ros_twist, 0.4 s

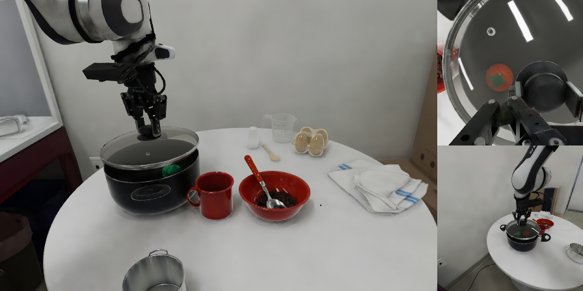R 604 131 181, -2 -1 -100, 7 100 -1, 45. Camera 133 -361 429, 77 48 -42, 50 -86 -6

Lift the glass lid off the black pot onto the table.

twist: {linear: {x: 0.000, y: 0.000, z: -0.002}, angular: {x: 0.00, y: 0.00, z: 0.00}}
gripper: {position: 0.005}
